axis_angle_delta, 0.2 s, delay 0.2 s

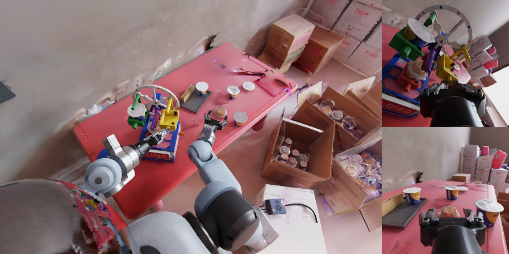R 406 -604 47, 49 -84 -24, -86 -51 -1, 77. L 375 -276 217, 31 -86 -40, -49 -51 71, 16. Camera -22 -100 883, 44 -33 -83, -59 -81 0

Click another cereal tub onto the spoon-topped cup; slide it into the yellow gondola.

right position: 0.7 -1.3 -2.2; rotation: -0.12 0.94 0.32 0.3; gripper: 7.7
left position: -0.1 0.0 -0.2; rotation: 0.46 0.58 -0.67 0.3; gripper: 0.0
